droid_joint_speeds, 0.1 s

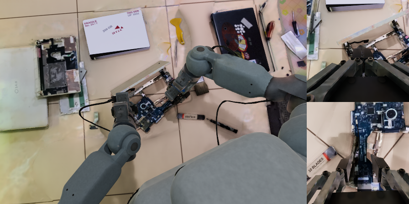R joints -46 57 -20 78 -25 -2 -64, 306 -99 39, -15 40 -91, 94 34 -1, 38. L joints 50 -48 34 -114 -69 28 -51, 373 70 172, 55 -19 -81, -32 -95 1, 0. Camera 138 70 1356, 15 -7 -99, -44 -90 0

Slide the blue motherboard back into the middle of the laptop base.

[0.00, 0.05, -0.02, -0.10, -0.02, 0.04, 0.05, 0.67, -0.06, 0.00, 0.05, 0.02, -0.05, -0.02, 0.00, 1.00]
